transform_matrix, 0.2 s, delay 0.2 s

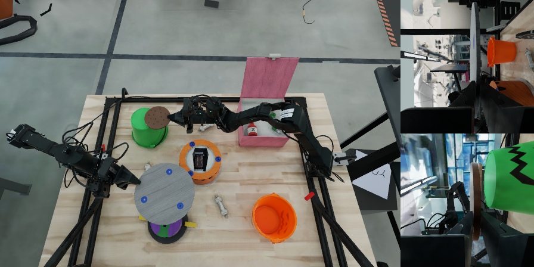R 186 138 162, 1 100 0, 0 0 -100, 7. L -90 215 238, -34 -94 0, 0 0 -100, 4. Camera -254 5 919, 44 1 -90, -1 -100 -2
right matrix: 1.000 -0.002 0.007 0.186 -0.007 -0.002 1.000 0.138 -0.002 -1.000 -0.002 0.162; gripper: 0.007
left matrix: -0.940 0.003 -0.340 -0.090 0.340 0.001 -0.940 0.215 -0.003 -1.000 -0.002 0.238; gripper: 0.004

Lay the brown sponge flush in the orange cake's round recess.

right matrix: 1.000 -0.001 0.006 0.178 -0.006 0.000 1.000 0.117 -0.001 -1.000 0.000 0.170; gripper: 0.000
left matrix: -0.941 0.003 -0.339 -0.090 0.339 0.002 -0.941 0.215 -0.002 -1.000 -0.003 0.238; gripper: 0.000
